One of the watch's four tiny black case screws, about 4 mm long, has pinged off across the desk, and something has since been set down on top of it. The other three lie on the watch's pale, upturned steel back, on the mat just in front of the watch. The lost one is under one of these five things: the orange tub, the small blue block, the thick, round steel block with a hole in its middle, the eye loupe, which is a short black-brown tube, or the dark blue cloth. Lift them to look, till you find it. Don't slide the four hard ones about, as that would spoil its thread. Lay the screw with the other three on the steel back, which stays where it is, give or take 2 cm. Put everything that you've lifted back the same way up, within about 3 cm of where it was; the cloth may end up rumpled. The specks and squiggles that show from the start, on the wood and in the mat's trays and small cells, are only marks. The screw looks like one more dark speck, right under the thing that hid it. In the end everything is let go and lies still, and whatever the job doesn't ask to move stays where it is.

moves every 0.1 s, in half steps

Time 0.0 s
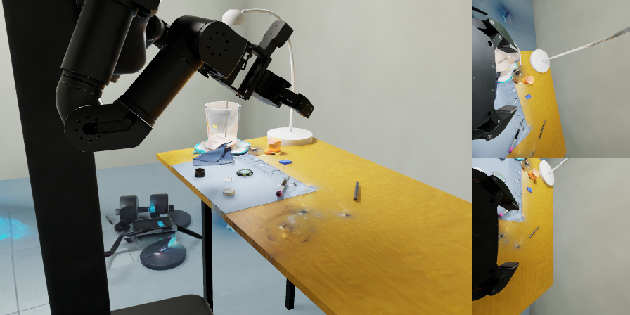C518 R538556498572558538546500411108e436550442 L497558606578559519522502402108e383550582

R481522510490496508460
R460542522478490515460
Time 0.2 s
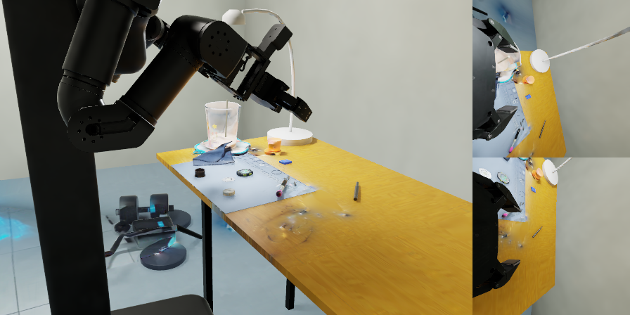C518 R535559499569563535548497412091e437550443 L497558606578559519522502402108e383550582

R468530523483490512460
R469528526483488511470
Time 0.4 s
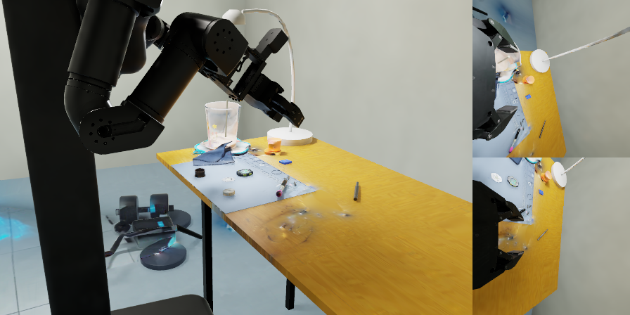C518 R532562502565567534551494414064e441550442 L497558606578559519522502402108e383550582

R460544524478488517483
R469538511480490516492e586484448
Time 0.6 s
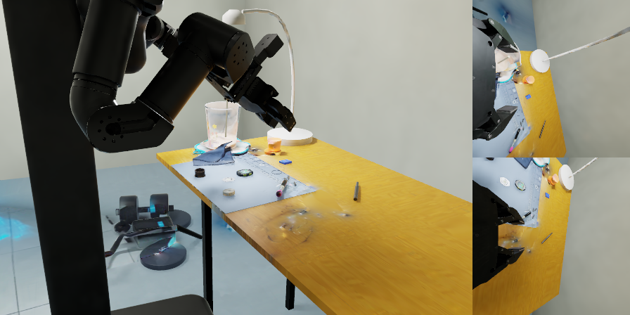C518 R528566504561572533554491417053e446549438 L497558606578559519522502402108e383550582

R464542512477488519500e593484460
R455552518472486522500e591488480
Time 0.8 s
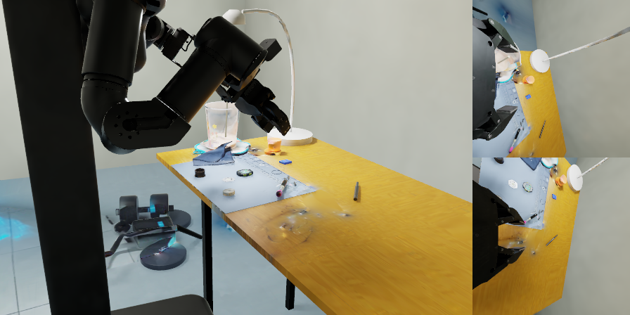C518 R525569505556578529558489419052e454548435 L497558606578559519522502402108e383550582

R463544518479488518500e571488486
R462544524481484518500
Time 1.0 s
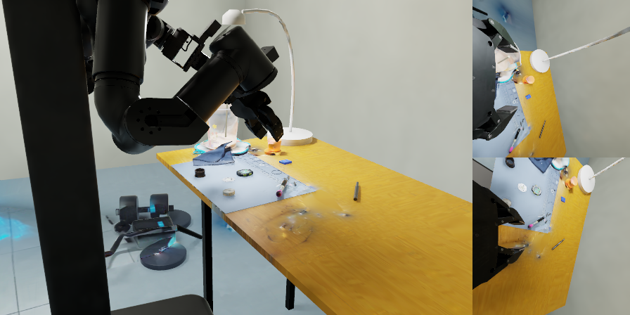C518 R521574507550583525562487423052e460547434 L497558606578559519522502402108e383550582

R457548525479482520500
R468538521484486515500e565478486
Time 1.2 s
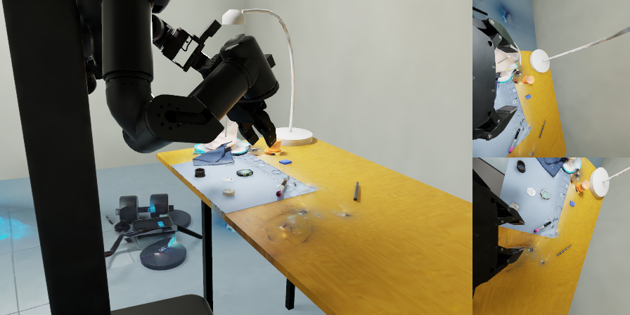C518 R517578509542588523567486427052e467546433 L497558606578559519522502402108e383550582

R466538521484488515500e582460472
R458546521479484518500
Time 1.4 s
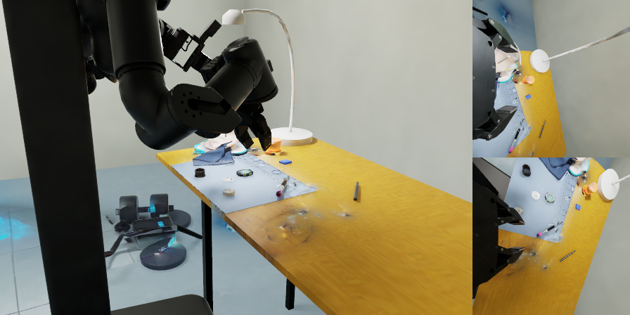C518 R513582512536591519570487430052e474542431 L497558606578559519522502402108e383550582

R466538515484484515500
R470536516484484515500
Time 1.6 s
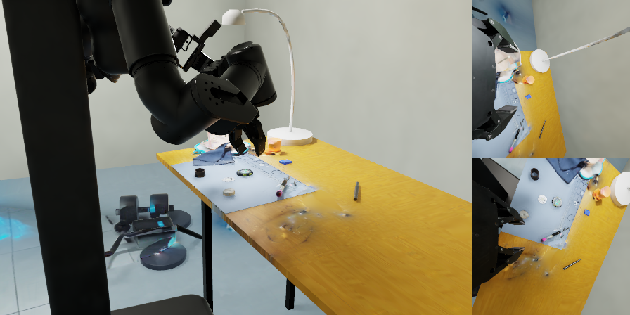C518 R509586513530594516575488435052e481539431 L497558606578559519522502402108e383550582

R460544522483484521500e577470524
R472536516485486513500
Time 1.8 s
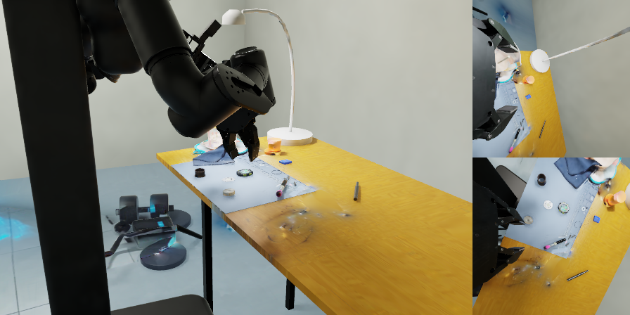C518 R505590515522597512579489440052e488537434 L497558606578559519522502402108e383550582

R472534514487486513500
R465536519488486518500e539492538
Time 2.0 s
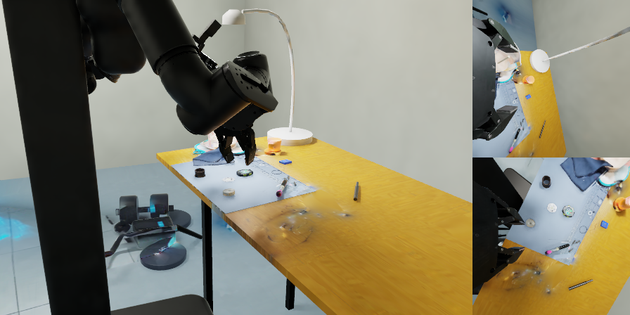C518 R502594517516598509582492444052e491536437 L497558606578559519522502402108e383550582

R469536520488486516500e541488538
R485520511492492508500
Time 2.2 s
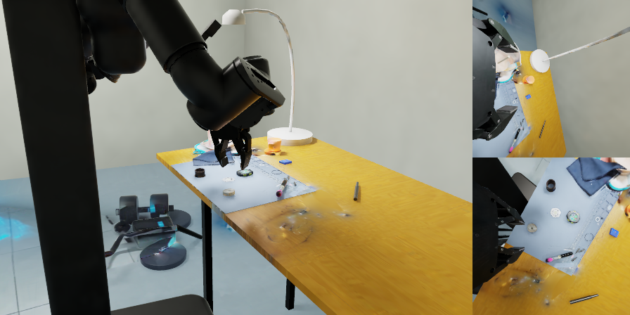C518 R499597519511599506585494447052e495535440 L497558606578559519522502402108e383550582

R486516509494494507500
R486518509494494507500
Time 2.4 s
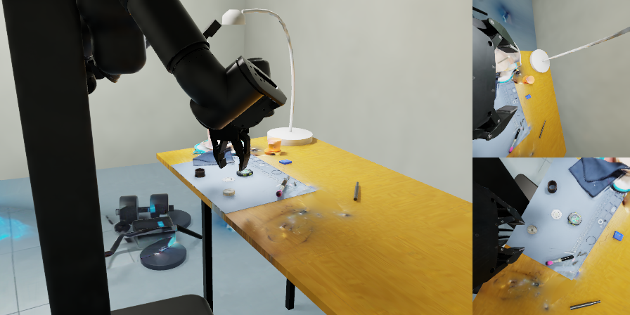C518 R498598519509599505586495448052e496535442 L497558606578559519522502402108e383550582

R484518509496492509500e532480520
R486514507496494507500e538472515
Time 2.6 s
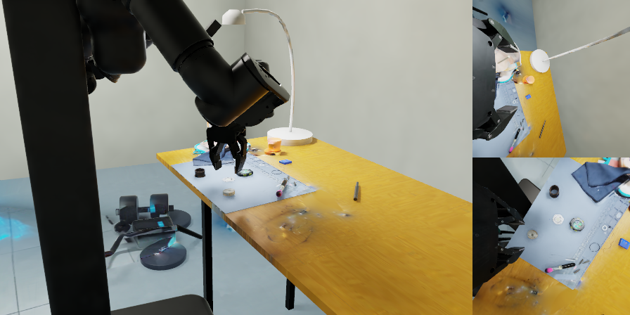C518 R495600521504600504587498451052e498534444 L497558606578559519522502402108e383550582

R498510502495494503500
R493510503495496503500
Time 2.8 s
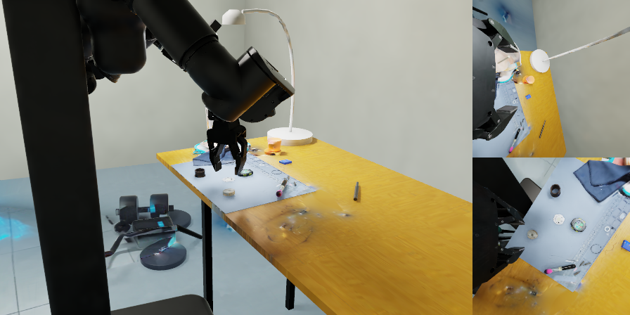C518 R495601521503600502588498453052e501533445 L497558606578559519522502402108e383550582

R493510505497496503500
R491510504497496503500e526478512
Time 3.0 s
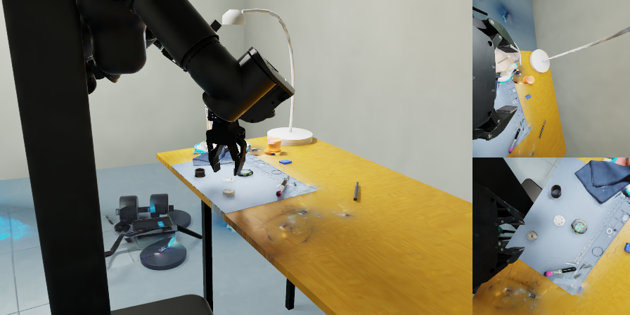C518 R493602522501600502589499454052e502532447 L497558606578559519522502402108e383550582

R493508505497496505500e532472511
R500504500
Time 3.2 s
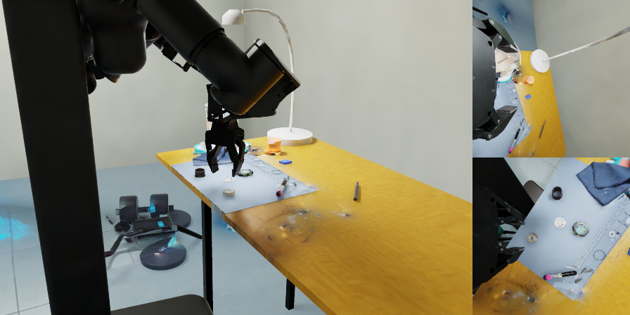C518 R493603522500600501589500455052e504530448 L497558606578559519522502402108e383550582

R500504500
hold
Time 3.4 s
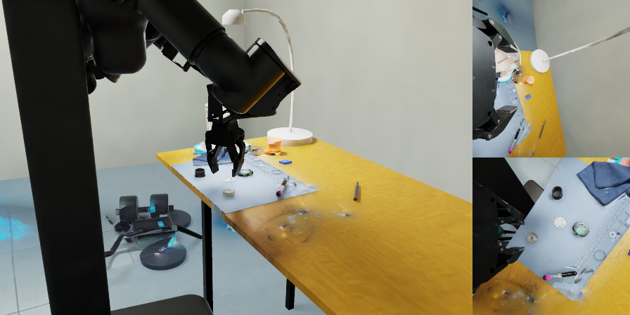C518 R493603522500600500589500455052e505530448 L497558606578559519522502402108e383550582

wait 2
R505530503
R513560507
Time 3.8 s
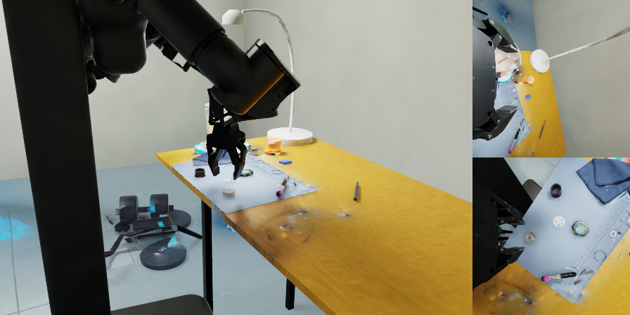C518 R494607523500600501589500455052e504530449 L497558606578559519522502402108e383550582

R513570505
R506546501
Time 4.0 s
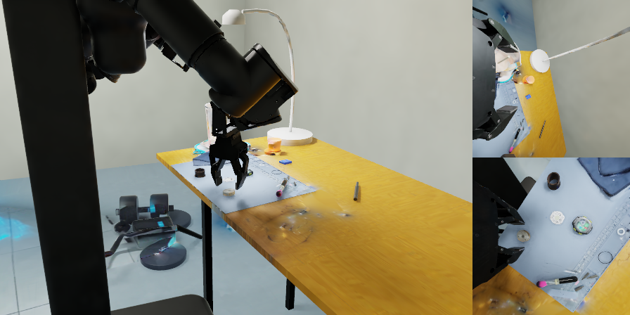C518 R495613523500600501589500455052e503532451 L497558606578559519522502402108e383550582

R500524500
R498518500
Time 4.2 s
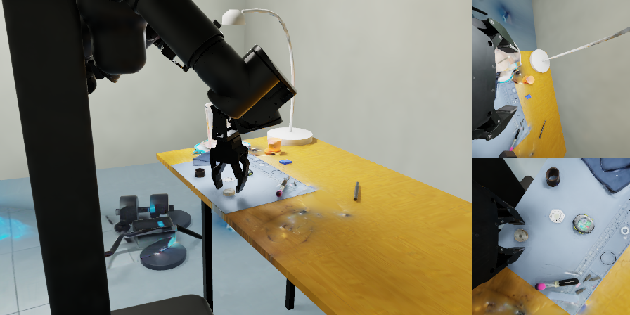C518 R496615524500600500589500455052e503533452 L497558606578559519522502402108e383550582

R498518500
R497512497500500500468
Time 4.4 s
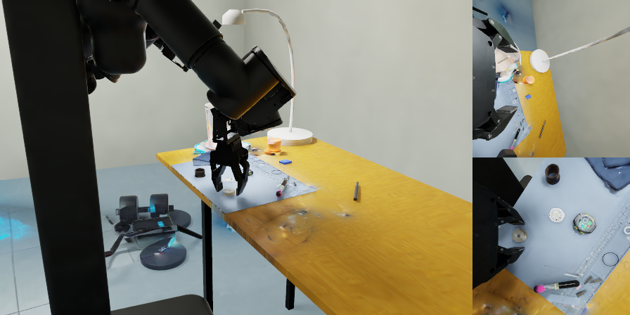C518 R496617524500600500589500455048e502533452 L497558606578559519522502402108e383550582

R497504497500500500468
R498500498500500502477
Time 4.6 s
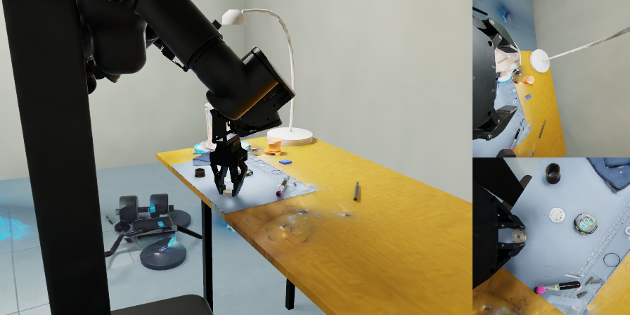C518 R495617523500600500589500455031e502533452 L497558606578559519522502402108e383550582

R500500500500500500490
R500500500500500500490
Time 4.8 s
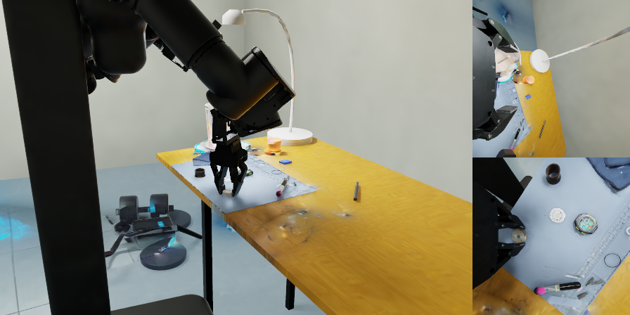C518 R495617523500600500589500455031e502533452 L497558606578559519522502402108e383550582

R500500500500500500490
R500484500
R500468500
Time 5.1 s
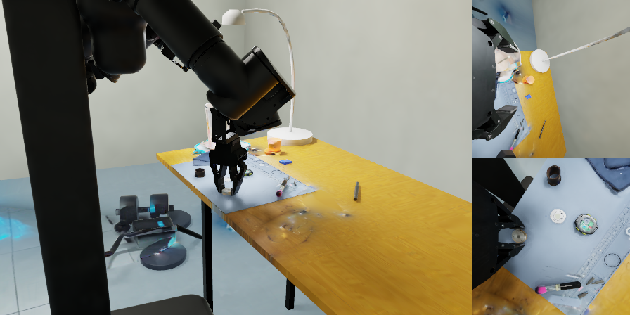C518 R495616523499600500589500455031e502533452 L497558606578559519522502402108e383550582

R495436485
R489412469
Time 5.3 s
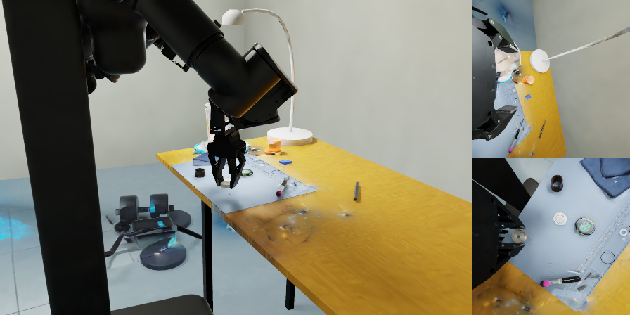C518 R493608521499600500589500455031e503531449 L497558606578559519522502402108e383550582

R494442480
R501480496
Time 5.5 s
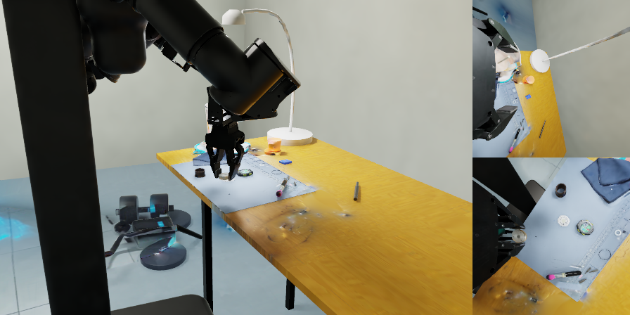C518 R493604519499600500589501455031e504529446 L497558606578559519522502402108e383550582

hold
hold
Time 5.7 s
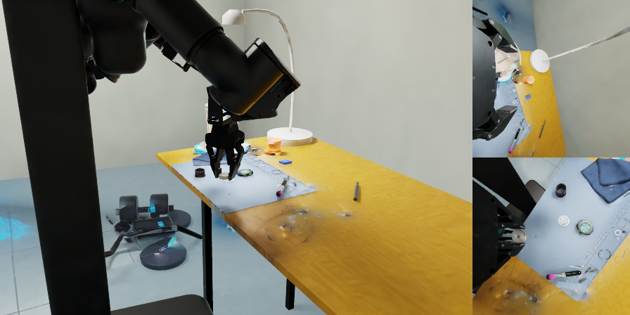C518 R493604519500600500589500455031e504529446 L497558606578559519522502402108e383550582

hold
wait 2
R521498478500504500490 L498516475504506511460
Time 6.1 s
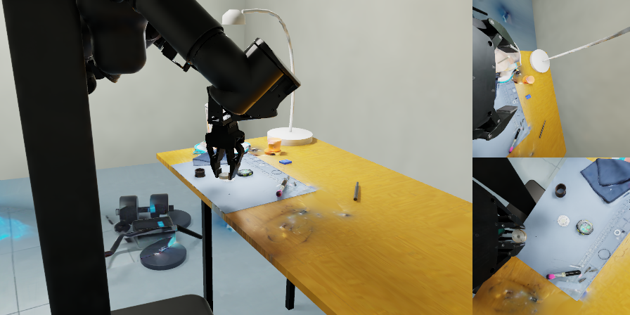C518 R493603518499600500589501454031e504529444 L496559605577561519522503402104e384550582

R541496456500510500490 L496532448510512521460
R546496451498512498490 L499528442510512519460
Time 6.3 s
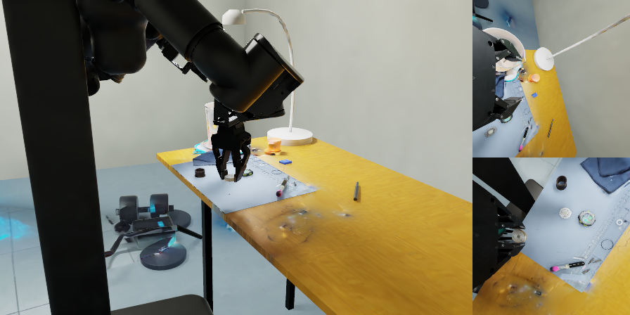C518 R498603514500600500587500451031e504527440 L496563601573566519518508402074e387551584

R544496453500512498490 L500528438508514518460
R543498448500512500490 L498532436507516522460e542492586
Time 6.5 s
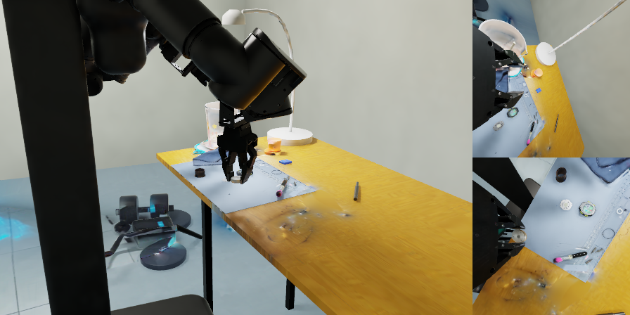C518 R502603509500600501585500447031e504524436 L495565593570569516512511401048e389551587

R543498448498512500490e501470459 L496534454509512525460e548488595
R542498450500510500490 L495536452510514527474e564490587
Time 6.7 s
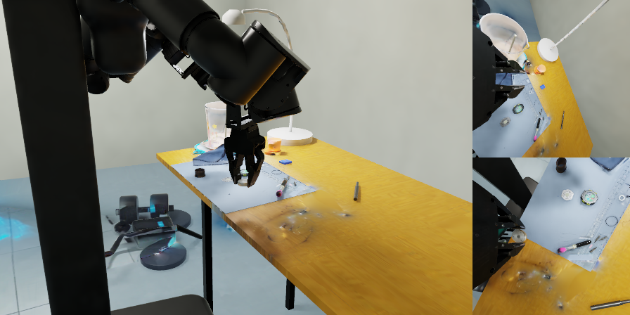C518 R506602504500600500583500444031e504521432 L495568589566574515507514401022e393550594

R547496447500512500490 L493540441510518529487e573492568
R545496449498512500490 L495540443510518527500e569494549
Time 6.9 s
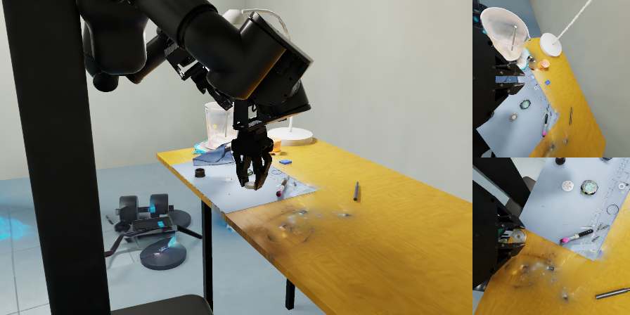C518 R511602499500600500580501440031e503518428 L494572583560579514500518402014e399549600

R546496451498512500490 L499540442509518525500
R547496447500512500490 L500540438507518524500
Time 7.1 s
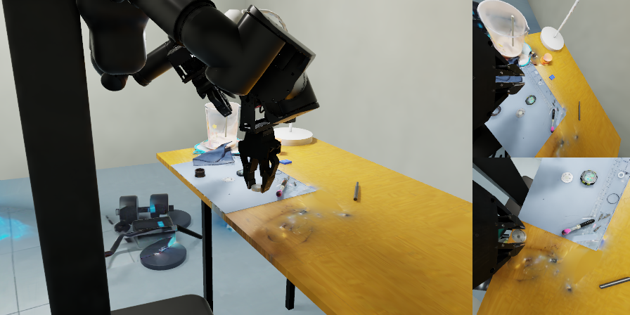C518 R515602494499600500578501437031e503516425 L494576577553584513493519402014e406547605

R547496449500512498490 L498536444504516519500e577432622
R545498449498512498490 L493536451510520521500
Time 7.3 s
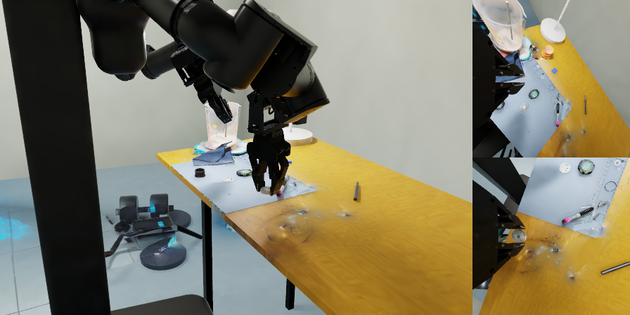C518 R520601489500600501575500434031e502513422 L493579571548587511487519403014e414541617

R545498445498512500490 L493536439507522522500
R543498448500512500490 L499532451508518518500
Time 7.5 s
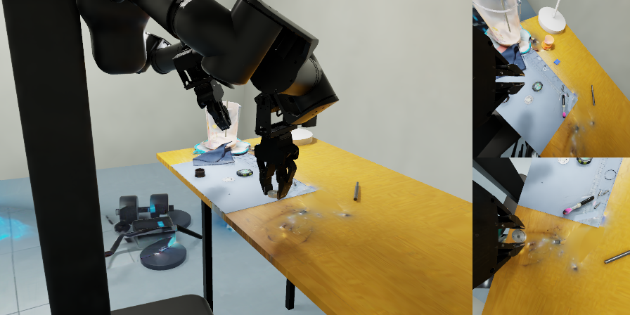C518 R524601484500600500572500431031e502511420 L492583565541591509478519404014e423536621

R525498471500506500490 L499532452506518518500
R508500492 L496536446503520521500
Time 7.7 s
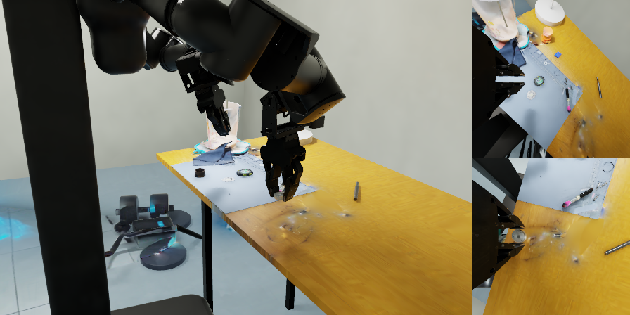C518 R526601482500600500571500430031e501510419 L492587559535593508471519406014e432533622

L498532448504518519500e578482483
L499532449504518517500e576484474
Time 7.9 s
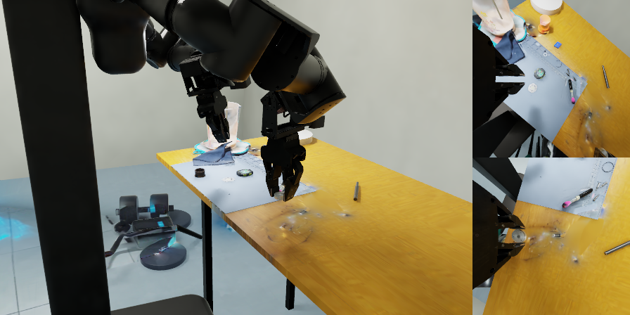C518 R526601482500600500571500430031e501510419 L491590554529596506464517408014e439532619

L498534444502520519500
L498532448502518519500
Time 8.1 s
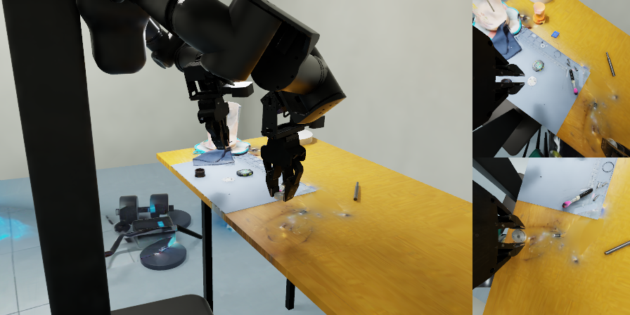C518 R526601482500600500571500430031e501510419 L490593548522597505456514411014e446532615

L498534448500518518500
L498534446500518518500e569478460
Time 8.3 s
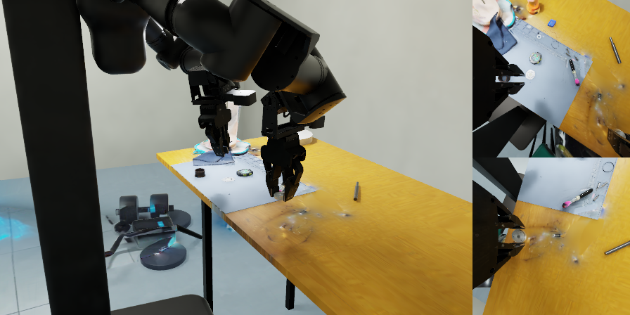C518 R526601482500600500571500430031e501510419 L490597542516599502450510414014e451532611

L497530452500516518500e570468465
L505516479502510509500
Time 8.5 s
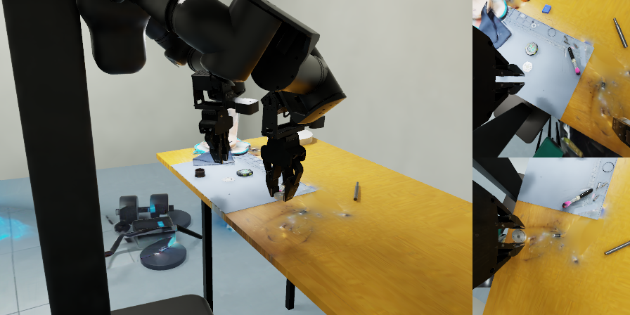C518 R526601482500600500571500430031e501510419 L489599538510599502445507417014e457529607

L502516482501508506500
L499518477500510508500
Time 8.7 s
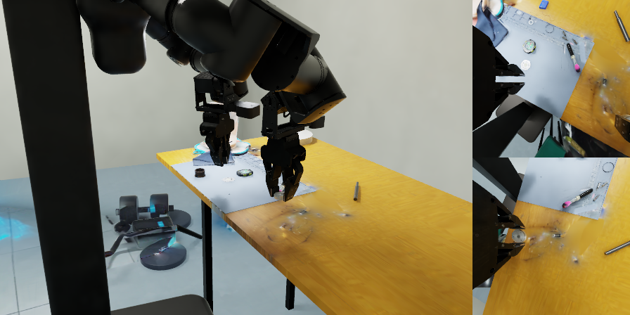C518 R526601482500600500571500430031e501510419 L489601536508600501442506418014e460528605

L500516475500510508500e536478477
L500512482499506506500e535474483
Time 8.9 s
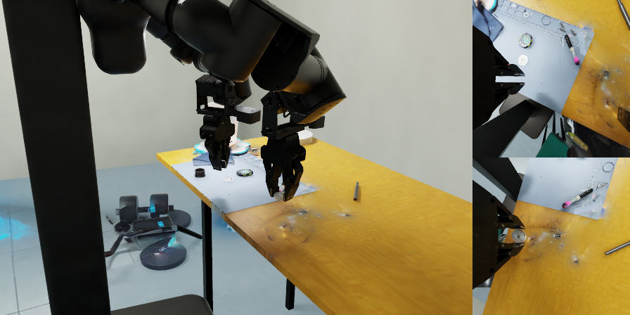C518 R526601482500600500571500430031e501510419 L489602533505600500440503420014e463527603

L502508490501506504500
L502508490501504504500
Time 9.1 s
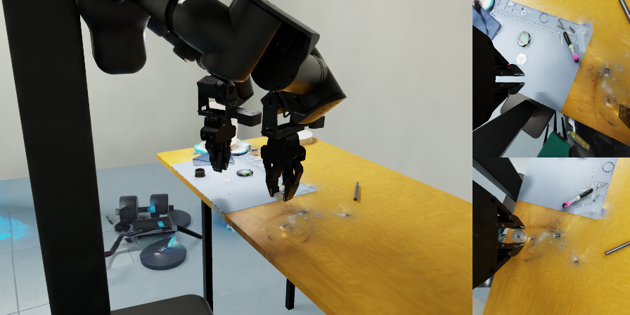C518 R526601482500600500571500430031e501510419 L489603532503600500439502421014e465525601

L500506490499504504500
L500506492
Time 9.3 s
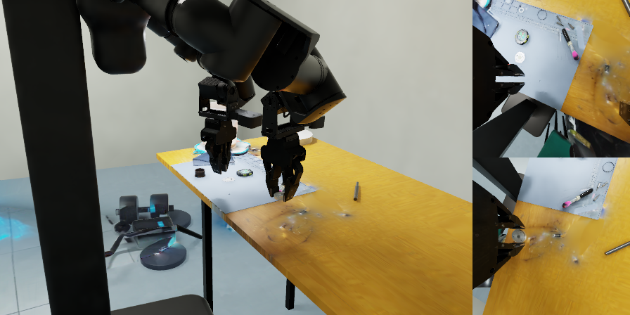C518 R526601482500600500571500430031e501510419 L489603531502600500438501422014e465525600

L500506490502504502500
L498508489501504504500e516490485
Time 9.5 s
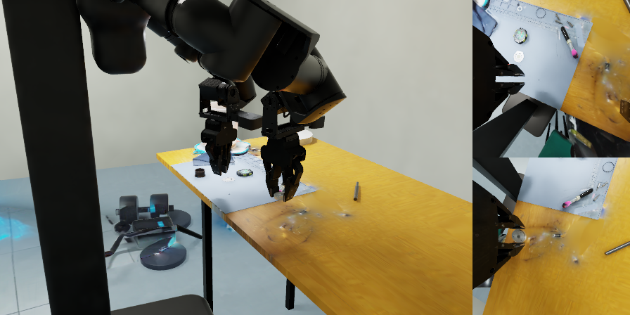C518 R526601482500600500571500430031e501510419 L489604529501600500437500423014e466525599

L499506494e512490491
L504502501
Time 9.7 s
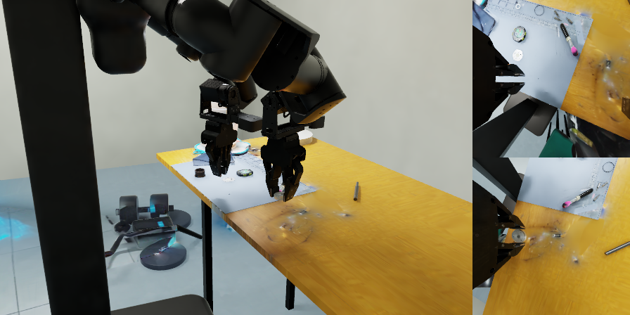C518 R526601482500600500571500430031e501510419 L489605529500600500436500423014e467524598

hold
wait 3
L515516489
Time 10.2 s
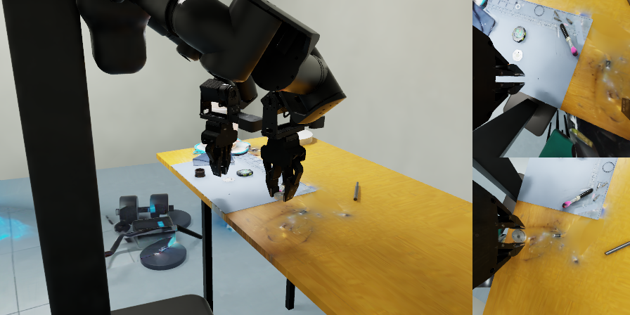C518 R526601482500600500571500430031e501510419 L489605529500600500436500423014e467524598

L527530480
L525528481
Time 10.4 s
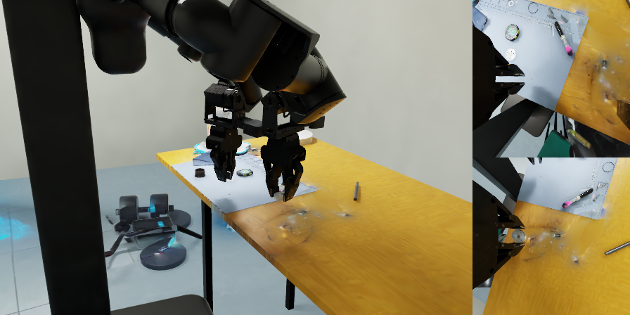C518 R526601482500600500571500430031e501510419 L493608526500600500436500423014e469524593

L513528489
L508528494
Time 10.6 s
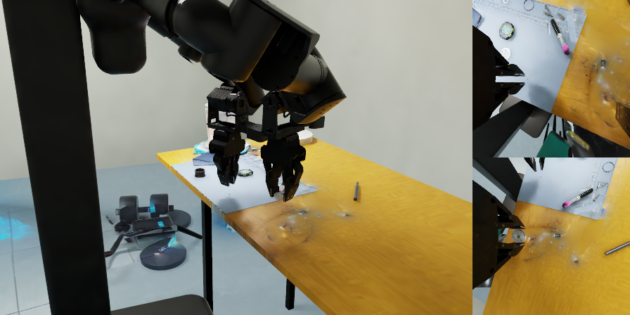C518 R526601482500600500571500430031e501510419 L494611525501600500436500423014e470525591

L503526497
L503522497
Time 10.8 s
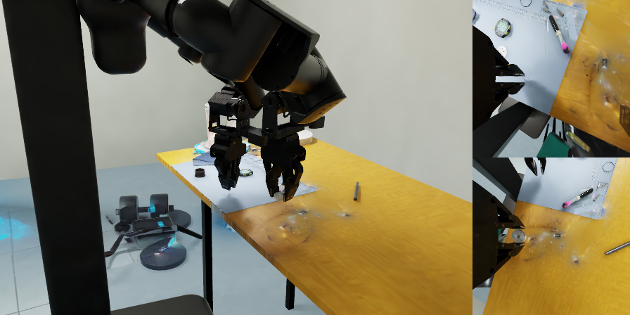C518 R526601482500600500571500430031e501510419 L495613525500600500436500423014e470525589

L500518498
L498514498
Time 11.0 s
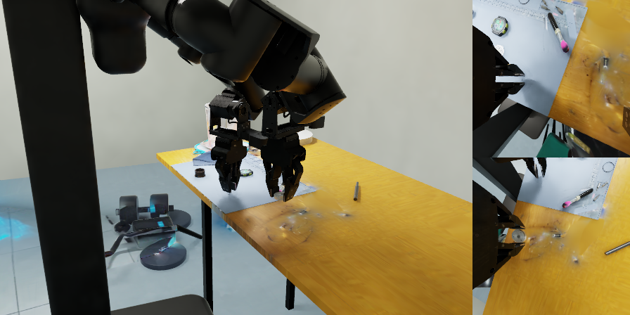C518 R526601482500600500571500430031e501510419 L495615525500600500436500423014e470526588

L498510498e492512492
L498510498e491514494
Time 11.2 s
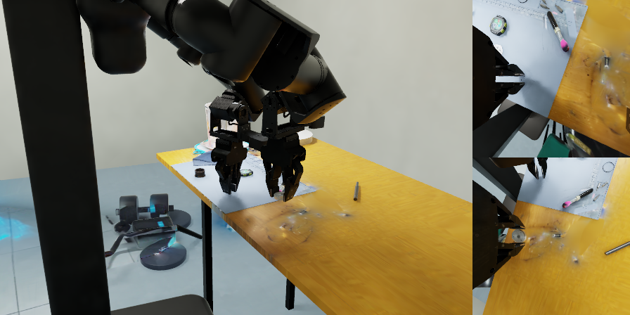C518 R526601482500600500571500430031e501510419 L496616525500600500436501423014e469527588

L497510497
L496510499
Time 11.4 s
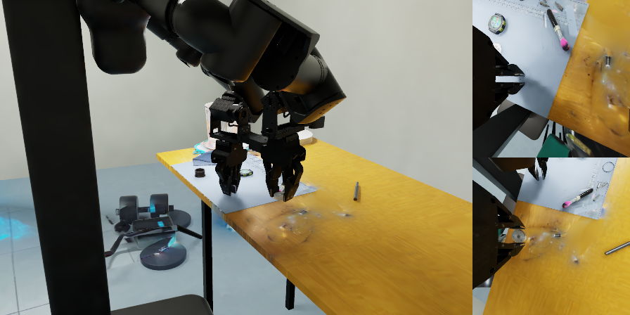C518 R526601482500600500571500430031e501510419 L495617524500600500436500423014e469527587

L498510500
L498508500
